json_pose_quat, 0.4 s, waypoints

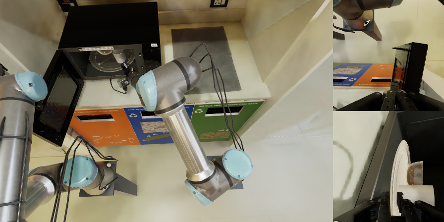R 620 205 81, 79 48 -38, 32 20 93, 19. L 248 476 289, 8 0 -100, -2 100 0, 0. Camera -131 -36 921, 47 -1 -88, -4 -100 -2
{"right": {"position": [0.620, 0.205, 0.081], "rotation": [0.275, 0.406, 0.725, 0.484], "gripper": 0.019}, "left": {"position": [0.248, 0.476, 0.289], "rotation": [0.040, -0.011, 0.999, -0.001], "gripper": 0.000}}

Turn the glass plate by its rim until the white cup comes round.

{"right": {"gripper": 0.000}, "left": {"rotation": [0.041, -0.011, 0.999, -0.001]}}
